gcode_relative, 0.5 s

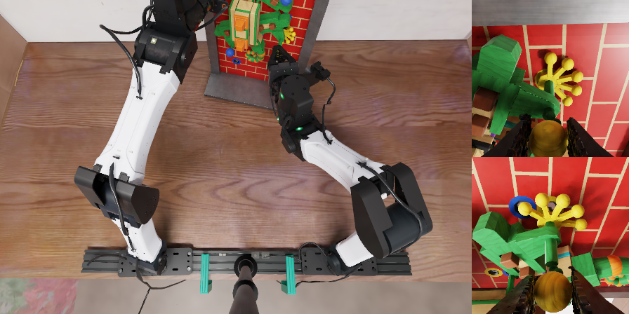R 491 -80 270, 99 10 -5, -4 -8 -100, 23. L 547 46 481, 92 -40 -2, 0 -4 100, 23. Camera 0 21 873, 34 1 -94, 0 -100 -1

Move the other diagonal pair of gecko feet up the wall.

T1 G91 G1 X0.2 Y-0.6 Z0.0 A0.0 B0.0 C0.0 S12.0
T2 G91 G1 X0.0 Y0.4 Z0.2 A0.0 B0.0 C0.0 S12.4
